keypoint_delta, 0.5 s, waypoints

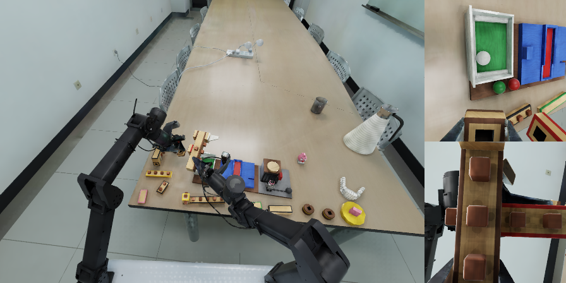R -51 563 410, -70 -11 71, 10 96 25, 31. L -130 636 528, 54 82 17, 83 -51 -20, 31. Camera 820, 1 74 67, 100 -2 0

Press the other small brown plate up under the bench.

R504502493523496513506436495 L481459464516475490574451477
